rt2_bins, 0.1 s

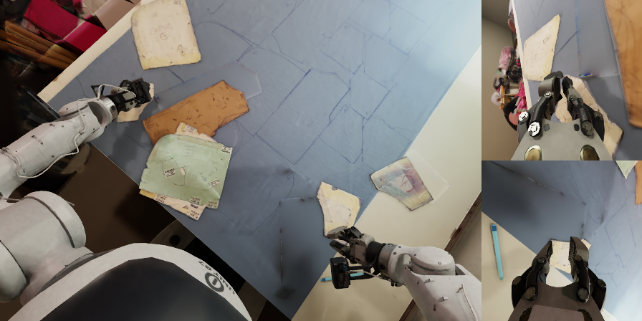R 357 -197 87, -17 61 -77, 58 70 43, 31. L 356 560 49, 86 8 -50, -33 -67 -66, 0. Camera 216 22 882, 18 15 -97, 64 -77 0

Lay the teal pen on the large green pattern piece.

0 115 102 121 108 133 126 191 128 128 128 128 128 128 255
